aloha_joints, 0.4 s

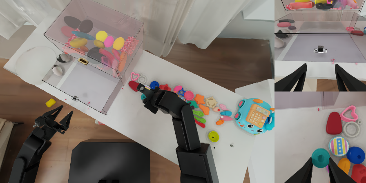R joints -28 36 21 -84 -52 45 76, 458 -233 77, 25 42 -87, 86 -51 0, 28. L joints -9 -14 -8 112 16 -13 -29, 391 138 85, 86 -41 -31, -44 -90 0, 53. Camera 339 -188 686, 24 0 -97, 2 -100 1
[-0.154, -0.249, -0.141, 1.961, 0.271, -0.224, -0.512, 0.53, -0.483, 0.629, 0.360, -1.471, -0.910, 0.782, 1.318, 0.28]

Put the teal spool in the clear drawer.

[-0.154, -0.249, -0.141, 1.961, 0.271, -0.224, -0.512, 0.55, -0.520, 0.602, 0.513, -1.856, -0.985, 0.392, 1.483, 0.22]
